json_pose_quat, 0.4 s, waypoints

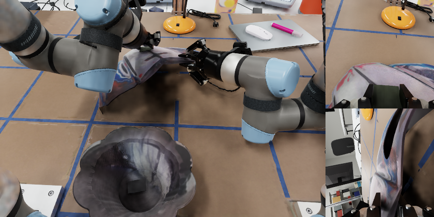R 507 -15 87, 67 66 -34, -33 -15 -93, 22. L 545 106 108, 71 -16 -69, -6 -98 16, 38. Camera -68 11 481, 68 5 -73, 6 -100 -1
{"right": {"position": [0.507, -0.015, 0.087], "rotation": [0.540, -0.734, 0.365, -0.190], "gripper": 0.022}, "left": {"position": [0.545, 0.106, 0.108], "rotation": [0.088, 0.919, 0.002, 0.384], "gripper": 0.038}}

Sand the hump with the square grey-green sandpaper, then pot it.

{"right": {"rotation": [0.538, -0.735, 0.366, -0.188], "gripper": 0.000}, "left": {"position": [0.534, 0.120, 0.105], "rotation": [0.130, 0.901, 0.010, 0.413], "gripper": 0.000}}
